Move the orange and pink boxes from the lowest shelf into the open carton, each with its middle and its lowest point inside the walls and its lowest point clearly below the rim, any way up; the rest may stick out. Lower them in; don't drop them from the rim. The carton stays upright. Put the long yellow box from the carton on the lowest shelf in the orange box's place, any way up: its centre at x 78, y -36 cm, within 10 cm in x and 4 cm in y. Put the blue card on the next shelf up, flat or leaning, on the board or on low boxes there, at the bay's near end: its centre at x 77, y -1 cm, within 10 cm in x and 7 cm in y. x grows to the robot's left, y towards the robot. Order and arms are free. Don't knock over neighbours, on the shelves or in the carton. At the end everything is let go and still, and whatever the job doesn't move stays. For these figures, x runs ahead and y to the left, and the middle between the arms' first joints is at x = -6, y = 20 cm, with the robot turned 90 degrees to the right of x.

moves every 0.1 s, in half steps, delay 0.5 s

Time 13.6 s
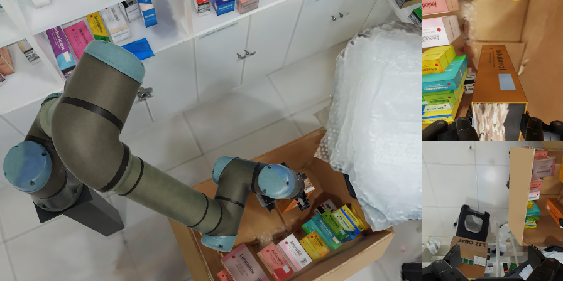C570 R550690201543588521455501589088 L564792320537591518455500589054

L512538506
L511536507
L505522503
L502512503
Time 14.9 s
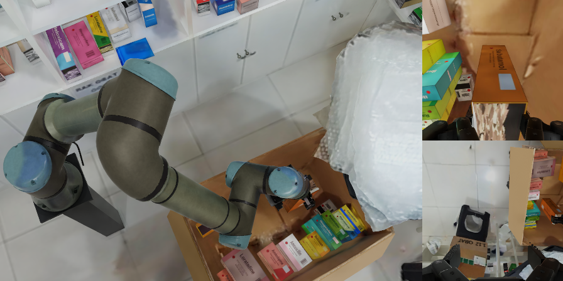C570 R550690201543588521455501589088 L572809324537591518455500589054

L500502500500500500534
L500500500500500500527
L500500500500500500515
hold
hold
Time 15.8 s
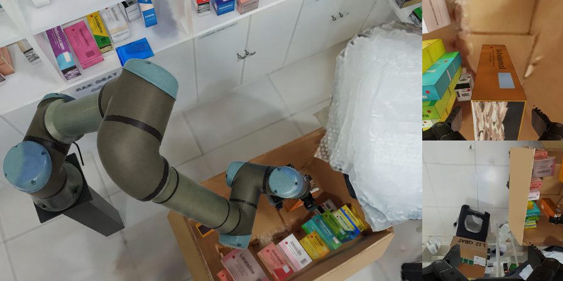C570 R550690201543588521455501589088 L572809324537591518455500589088

L437430468501498504500
L403440454500492523490
L383460444500486538490
L366494440499482554480
L368510441498482555489
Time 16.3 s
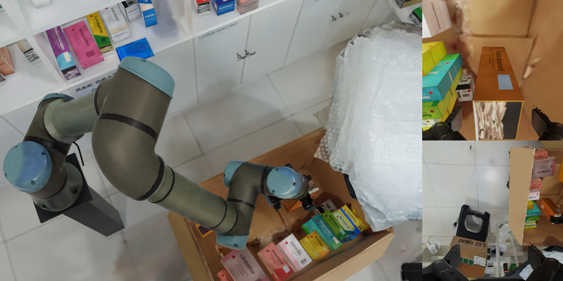C570 R550690201543588521455501589088 L569806323536591518455500589088

L377548457499482557490
L386572468498480555500
L401602484499482554500
L406612487498482552500
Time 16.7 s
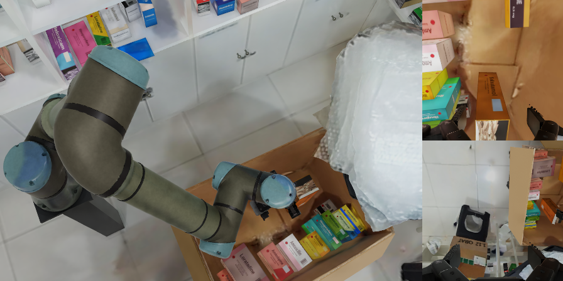C570 R550690201543588521455501589088 L552798315519596520451492587078

L421606496499484547500
L428594495500486543500
L448568498501490530500
L462550497500494523500
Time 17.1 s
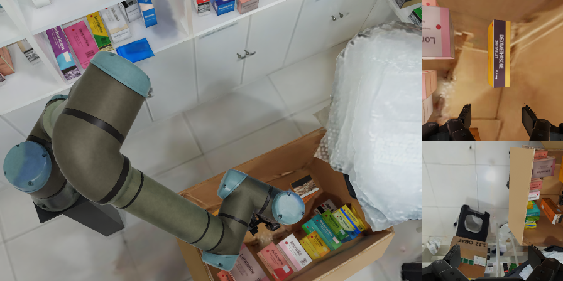C570 R550690201543588521455501589088 L529807307482597519447474581068

L482522499500496510500
L494510499
hold
hold
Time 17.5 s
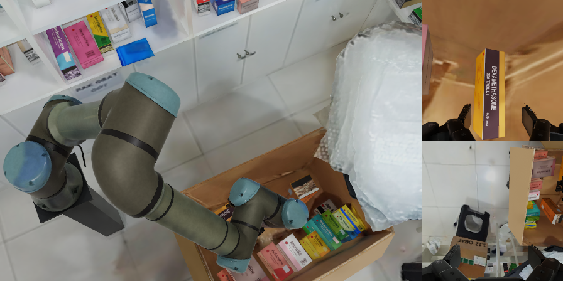C570 R550690201543588521455501589088 L515825306454587516449459576068

L494514502497502502500
L488530507495502504500
L479548509492504506500
L476556511492504506500
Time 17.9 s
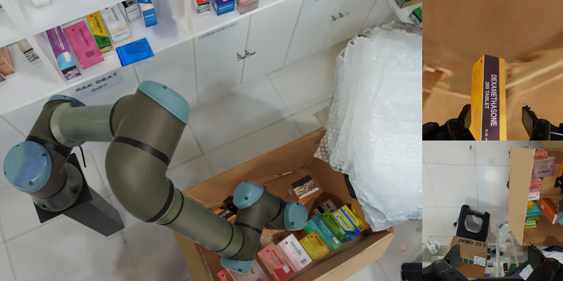C570 R550690201543588521455501589088 L511830305447584515450456575068

L481550508494504505500
L487540505
L490530503
L490530503
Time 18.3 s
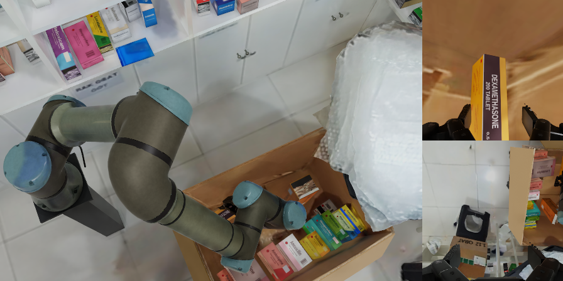C570 R550690201543588521455501589088 L510833306446583514452457576068

L491528502
L493528501
L496516498498500501460
L501506494498500501460
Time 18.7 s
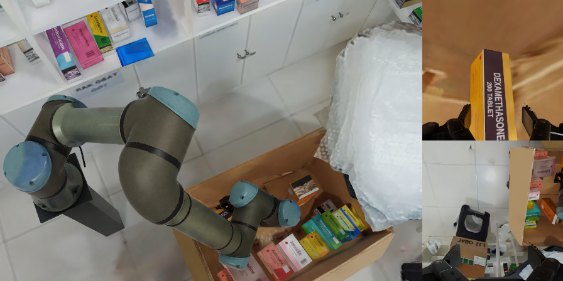C570 R550690201543588521455501589088 L507841307445582512454458578068

L505494491500500500460
L506492488500500500460
L506492488500500500460
L507492489500500500460
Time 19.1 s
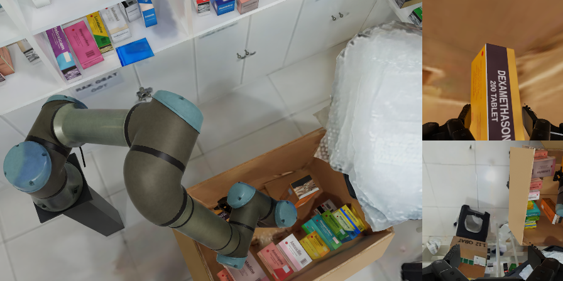C570 R550690201543588521455501589088 L506846308445582512454458578068

L510478487495500497460
L515464483489500493460
L520442477481502489460
L525430473477502487460
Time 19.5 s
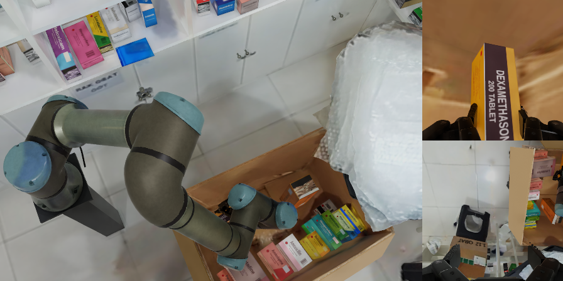C570 R550690201543588521455501589088 L506845306444582512454458578050

L521436476479502489462
L518448481483502491462
L508474491491502495462
L505486496
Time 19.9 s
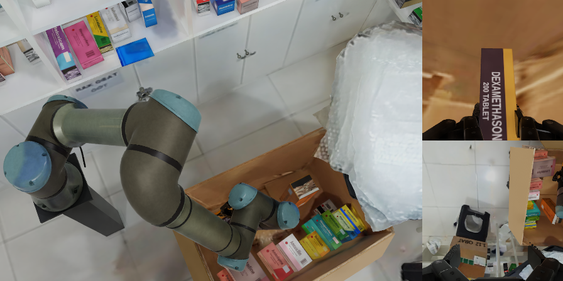C570 R550690201543588521455501589088 L508841304446584508454462580040

hold
hold
hold
L506480501499500498490
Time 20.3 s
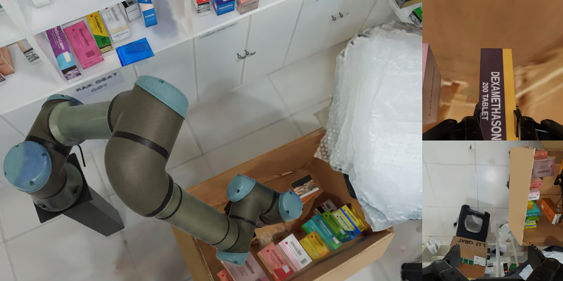C570 R550690201543588521455501589088 L511831300451587499453475584039

L511462501496500495490
L522424506493500491490
L529400508490500487490
L535374508487500487490
L537364509486500485490
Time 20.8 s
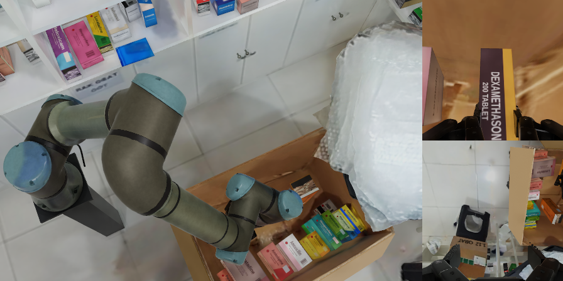C570 R550690201543588521455501589088 L512830300452588498453476585039

L537356509485502484490
L532354508485502484490
L525354506491512492490
L521352507498522497490
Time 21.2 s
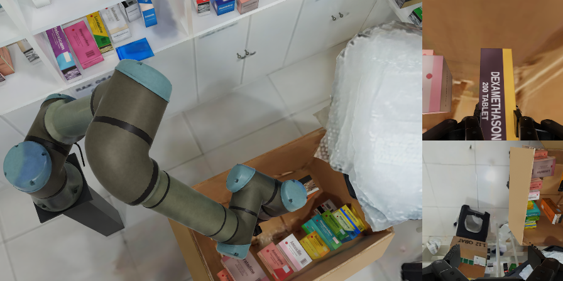C570 R550690201543588521455501589088 L516816300457590494452483586039

L515350506502530499490
L509350505499530498490
L502354519499530498490
L496358534500534500490
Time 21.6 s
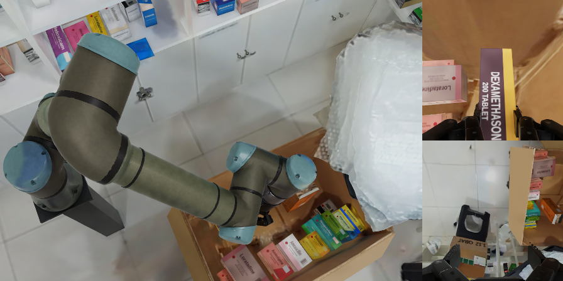C570 R550690201543588521455501589088 L522791302465593486452495587039

L480390562501548502490
L469418580501562502490
L455462609502572503490
L450482621502574503490
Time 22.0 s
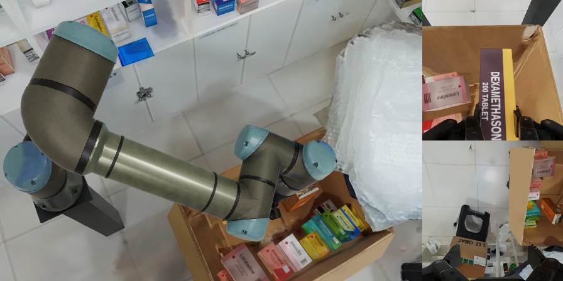C570 R550690201543588521455501589088 L524764303464593491467496594039

L442506634502572506490
L441510635501572504490
L439518636501572504490
L438522635502572503490
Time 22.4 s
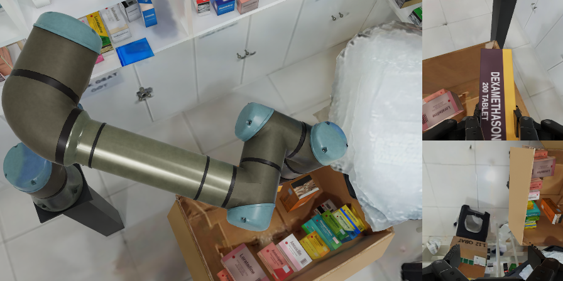C570 R550690201543588521455501589088 L520745315463593504499496600039

L440532634502572503490
L438536632502572503490
L439546629504558505490
L438550625505544503490
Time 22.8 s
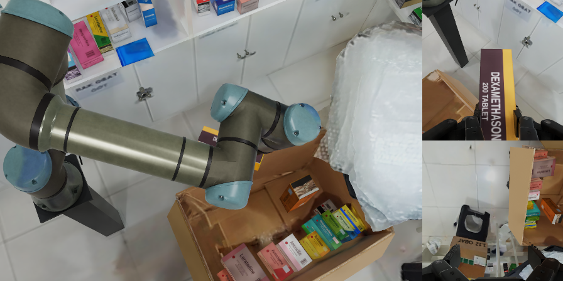C570 R550690201543588521455501589088 L510745338466592521543495590039

L438558622505530503490
L438562619505528503490
L439570616505524503490
L439574614507524502490
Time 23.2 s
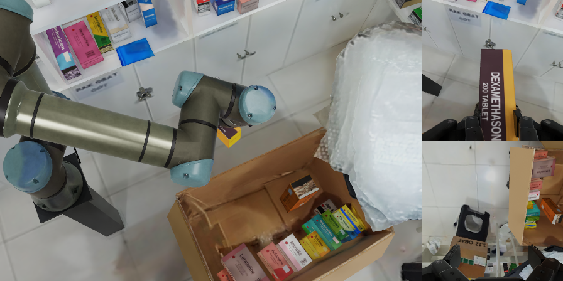C570 R550690201543588521455501589088 L499751362477591535578496562039

L438580612506522501490
L439582611507522502490
L438584609505522503490
L438582609505524503490
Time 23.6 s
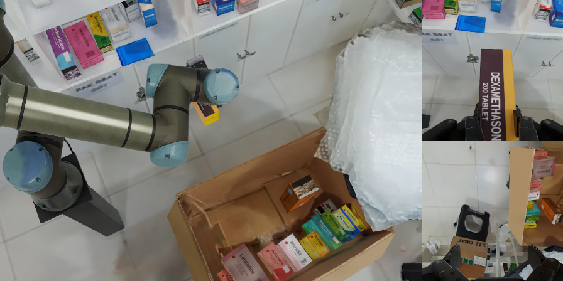C570 R550690201543588521455501589088 L488762384483589542590496544039

L439580611505524503490
L441578612505524503490
L449568611505520503490
L453560608504518502490
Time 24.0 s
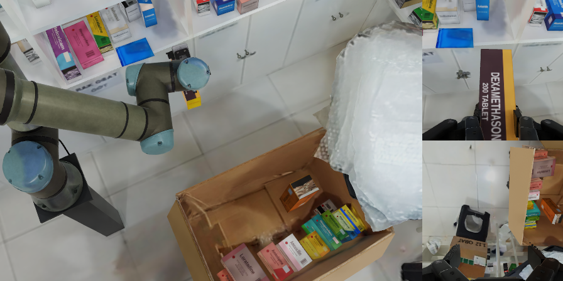C570 R550690201543588521455501589088 L477776405489587548595495531039

L466544600501510502490
L473536595
L482524593
L483520595497500500490
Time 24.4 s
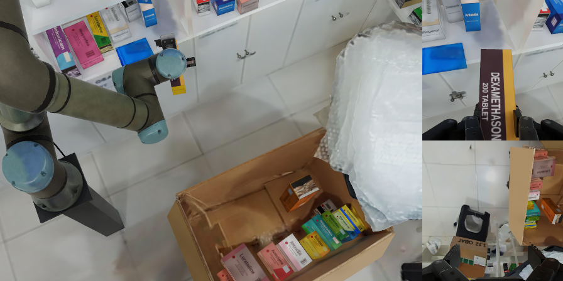C570 R550690201543588521455501589088 L467789425495585552599496516039

L485514598
L488514598
L488514595497500500490
L490512591
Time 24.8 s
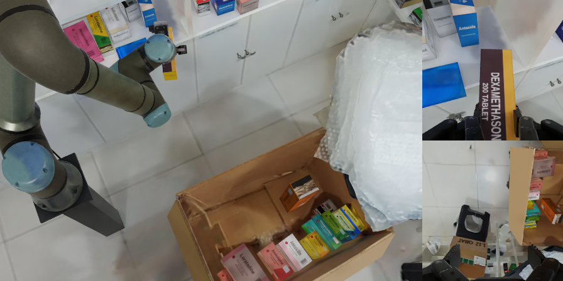C570 R550690201543588521455501589088 L460797443498585553599496510039

L491510573
L492510555
L495512539
L496512536
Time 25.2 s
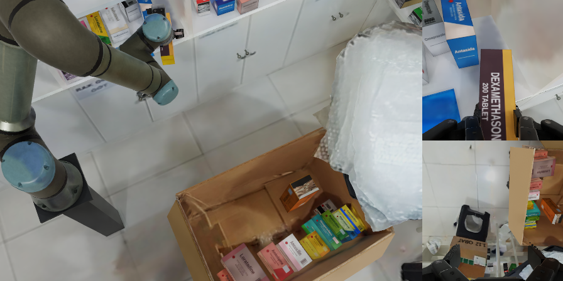C570 R550690201543588521455501589088 L458800460498586552599496510039

L499510521
L499506508
hold
hold
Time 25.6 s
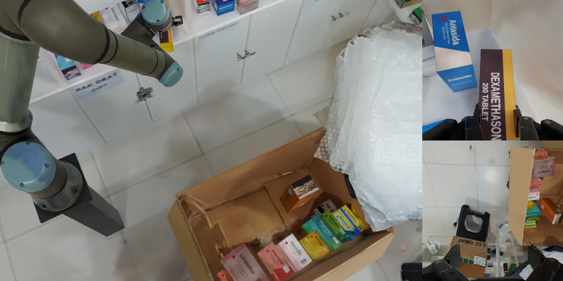C570 R550690201543588521455501589088 L456801473498586551599496510039

hold
hold
hold
hold
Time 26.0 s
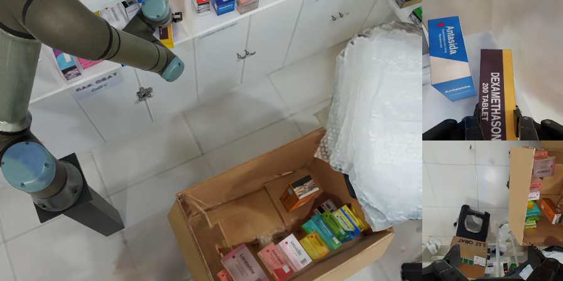C570 R550690201543588521455501589088 L456802477498586551599496510039

L500500500498500501520
L500500500498500501520
L500500500500500500520
L501498502502500499515
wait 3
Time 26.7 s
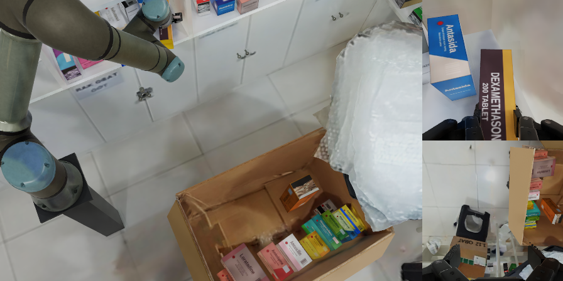C570 R550690201543588521455501589088 L456803477498586550599496510041

hold
hold
L502498483
L504498464
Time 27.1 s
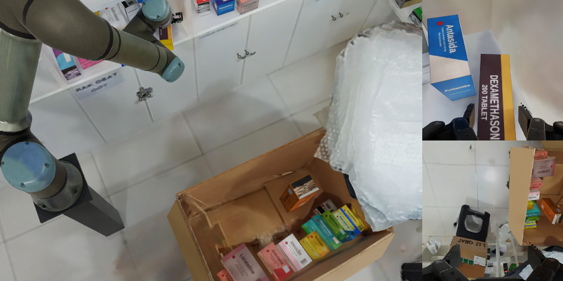C570 R550690201543588521455501589088 L456802477498586551599496510059

L507494428
L510492406
L508486400495502514500
L504484408491502527500
L498480423485502545500
L496480430484500551500
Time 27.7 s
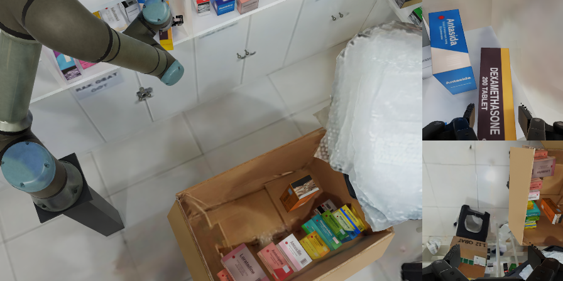C570 R550690201543588521455501589088 L457803472498586550599496510059

L494484447482502558494
L491492453481502560494
L487512470481502566492
L482528481479502570500
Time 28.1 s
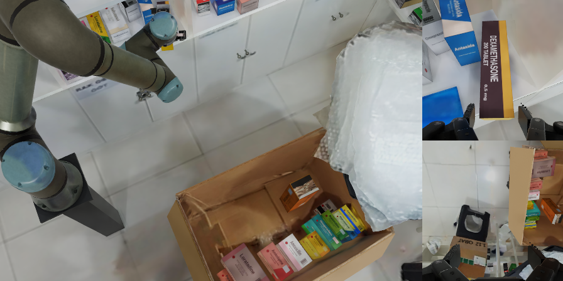C570 R550690201543588521455501589088 L458801456489587547599508509059

L478546502479502570495
L476556511477502568500
L478558517480500562500
L481552518482500555500
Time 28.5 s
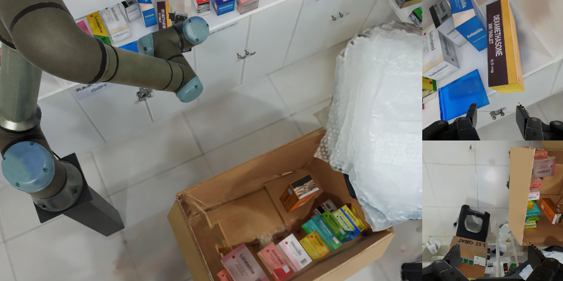C570 R550690201543588521455501589088 L456799445457582537590544505053

L484538515488500540500
L487528510492502529500
L492514503495500514500
L497506502498500507500
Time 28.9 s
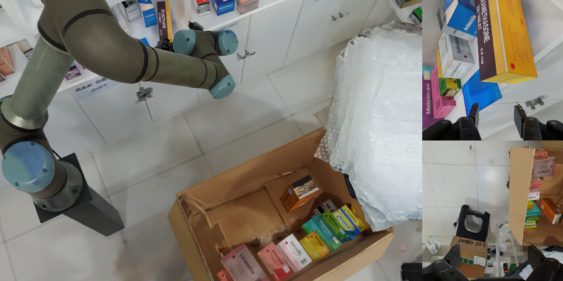C570 R550690201543588521455501589088 L453807445426561528563578496048

hold
hold
hold
hold
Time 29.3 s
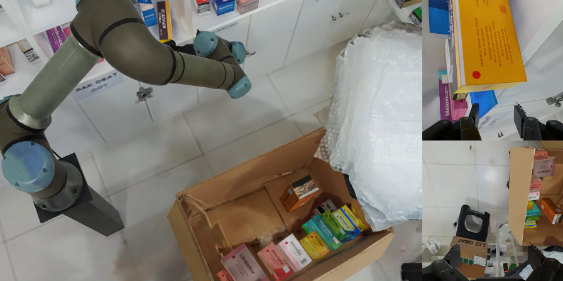C570 R550690201543588521455501589088 L450813448413543525542590489048

L497502500502500509494
L496502501505500516494
L494506505510500533487
L492506506513500543492
L489508506513500549487
L489504506513500546493
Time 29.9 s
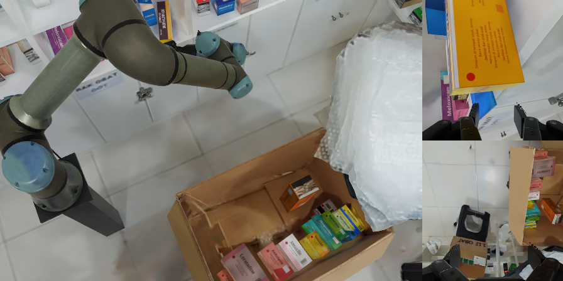C570 R550690201543588521455501589088 L450814448412541524540591489048

L487504505509500534489
L485504507506500521495
L477502506502500509492
L473502508
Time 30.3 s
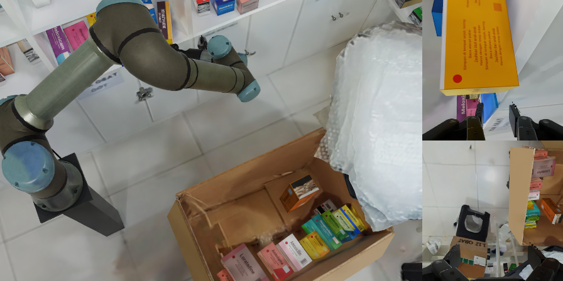C570 R550690201543588521455501589088 L448814449406521526520598494035

L479500506500500500476
L492498503500500500480
L501496502500500500480
L500498500500500500495
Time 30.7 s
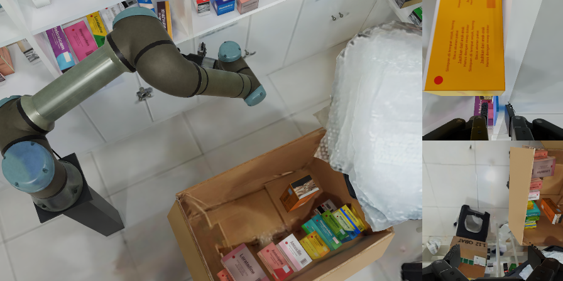C570 R550690201543588521455501589088 L446815450404501526501600500024

hold
hold
hold
hold
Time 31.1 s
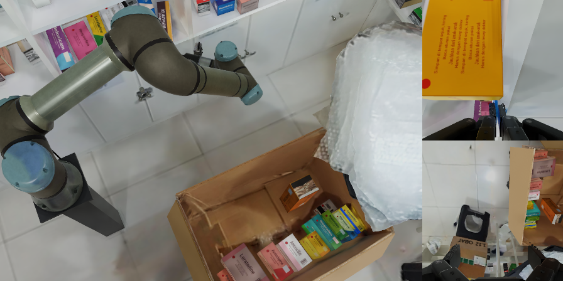C570 R550690201543588521455501589088 L443815451404500526500600500005

hold
hold
hold
L502480496
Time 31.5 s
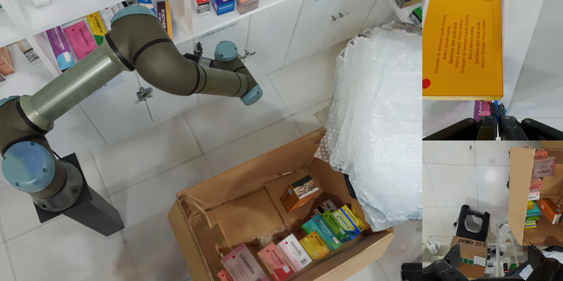C570 R550690201543588521455501589088 L443815451404500526500600500004

L504462492
L507450489
L507454489
L504472492
L502488496
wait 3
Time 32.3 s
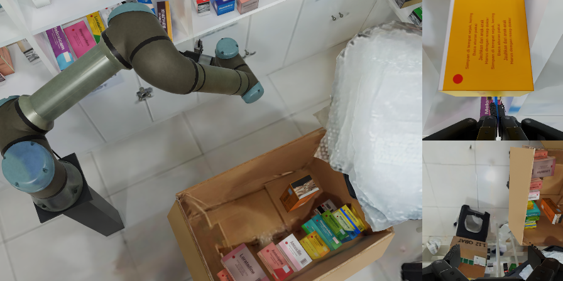C570 R550690201543588521455501589088 L443809449404500527500600500004

L503488485500504500497
L505476471499506498497
L510454444499512498497
L513442429499514496497
L514422408499518496497
L512412402499520496497
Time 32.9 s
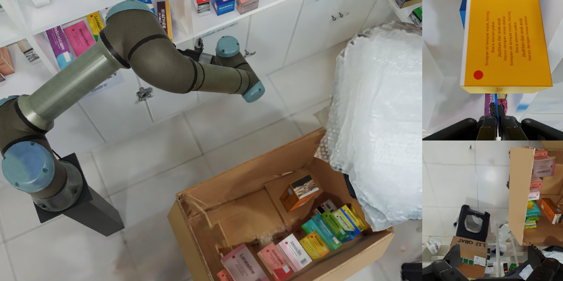C570 R550690201543588521455501589088 L444806449404500527500600500004

L503398404498520497497
L495392412498520497497
L482384425498522497497
L477380432499524496497
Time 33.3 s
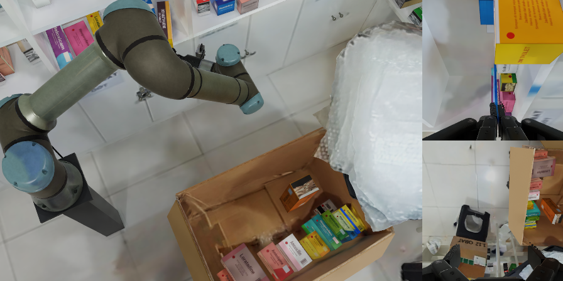C570 R550690201543588521455501589088 L445798438406501534501600499004

L470376442499524496497
L465374449499522496497
L460374455498522497497
L458374456498522497497
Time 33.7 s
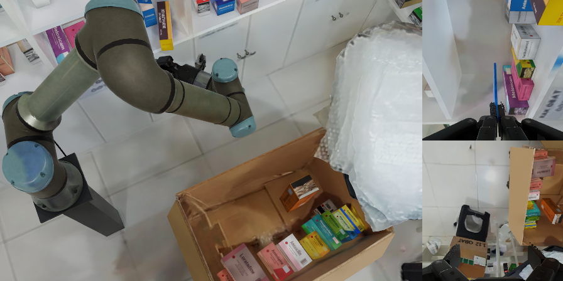C570 R550690201543588521455501589088 L446780422411504545503600497004

L447378478494518492497
L435382498490514487497
L429404525486506483497
L430424537486502483497
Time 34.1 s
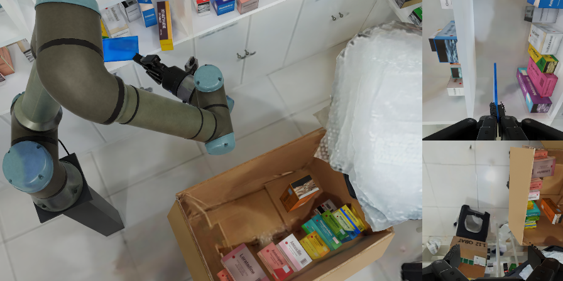C570 R550690201543588521455501589088 L440757411418506558505600496004

L446452538487500487497
L461466528491500492497
L483486514
L492494506
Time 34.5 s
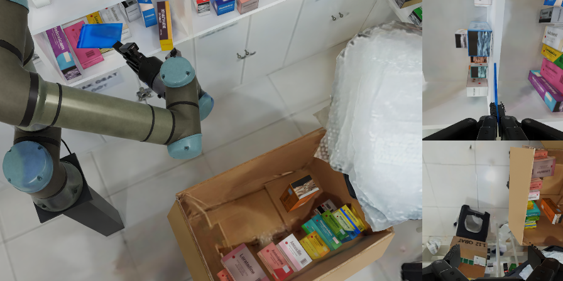C570 R550690201543588521455501589088 L430735408426514565510599491004

hold
hold
L493508513505500503497
L483518526509500508497
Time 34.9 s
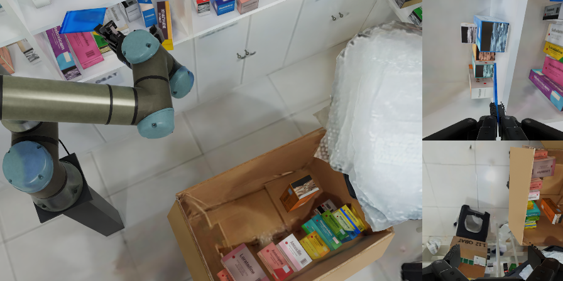C570 R550690201543588521455501589088 L421726413427524564517597484004

L464534548515500516497
L453544560516500520497
L451546564518500524497
L456544560517500522497
L466534547513500513497
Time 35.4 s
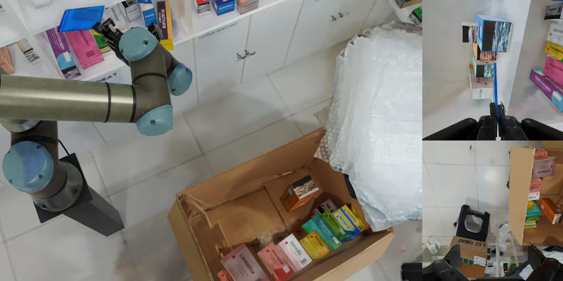C570 R550690201543588521455501589088 L420726415427523565517597485004

L473526537506500508497
L483518526
L485516527
L491510517
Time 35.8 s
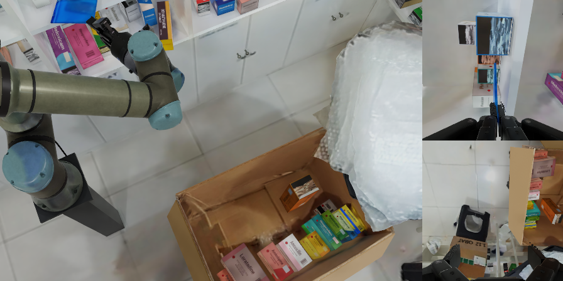C570 R550690201543588521455501589088 L413733425425507566505600495004

L496504508
hold
hold
L500502500500500500522
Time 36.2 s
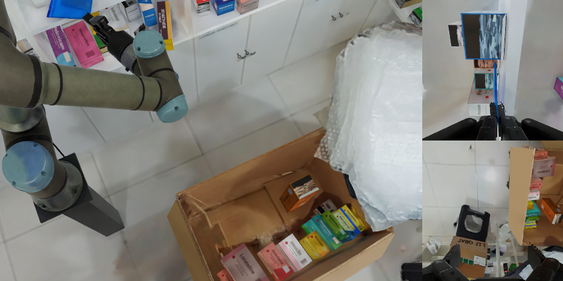C570 R550690201543588521455501589088 L408738432425500566500600500004

L500502500500500500522
L500502500500500500522
L499500498500500500510
hold
